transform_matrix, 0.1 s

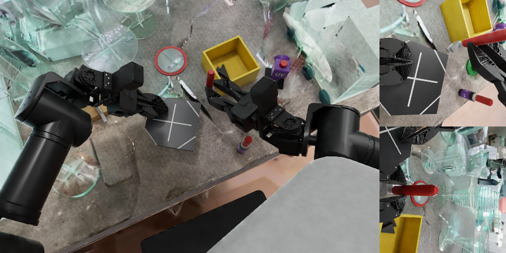R 460 -125 126, 85 31 -42, 34 -94 -1, 18. L 463 9 79, -22 -65 -73, -94 33 -1, 0. Camera 171 56 836, 28 -12 -95, -38 -92 0
right matrix: 0.398 0.340 0.852 0.460 0.139 -0.940 0.311 -0.125 0.907 -0.005 -0.422 0.126; gripper: 0.018
left matrix: -0.254 -0.942 -0.218 0.463 -0.686 0.334 -0.646 0.009 0.682 -0.014 -0.731 0.079; gripper: 0.000

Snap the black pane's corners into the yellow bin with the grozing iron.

right matrix: 0.396 0.340 0.853 0.460 0.137 -0.940 0.311 -0.125 0.908 -0.007 -0.419 0.126; gripper: 0.000
left matrix: -0.241 -0.946 -0.219 0.463 -0.697 0.326 -0.639 0.015 0.675 -0.002 -0.738 0.073
